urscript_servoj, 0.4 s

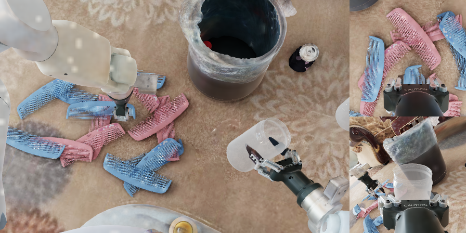R joints -63 66 11 69 31 -6 -45, 426 -81 154, 48 80 -37, 62 -61 -50, 86. L joints -11 -60 114 -67 -69 24 11, 391 291 29, -2 3 -100, -93 -37 1, 48. Camera 107 6 1215, 26 12 -96, 41 -91 0
servoj([-1.0963, 1.1509, 0.1981, 1.2017, 0.5434, -0.1085, -0.7895]) # right
rq_move(38) # right
servoj([-0.1861, -1.0551, 1.9859, -1.1608, -1.1993, 0.4205, 0.1949]) # left
rq_move(133) # left

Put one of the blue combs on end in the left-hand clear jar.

rq_move(142) # right
servoj([-0.3918, -0.8891, 1.9402, -1.4958, -1.2305, 0.4330, 0.1039]) # left
rq_move(244) # left
